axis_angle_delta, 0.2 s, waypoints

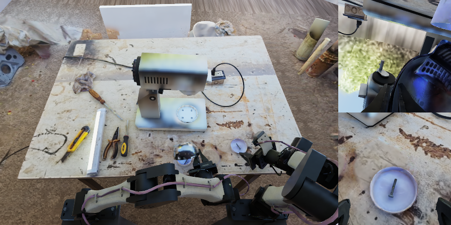R 234 -324 58, 62 53 -58, 64 -77 0, 87. L 197 -102 101, 98 14 -13, -17 95 -24, 7. Camera -107 -3 856, 55 2 -84, 0 -100 -2

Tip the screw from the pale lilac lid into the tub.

right position: 0.0 0.0 0.0; rotation: 0.78 -0.56 0.28 0.1; gripper: 8.7
left position: 0.0 -0.1 0.2; rotation: -0.96 0.26 0.07 1.0; gripper: 0.0
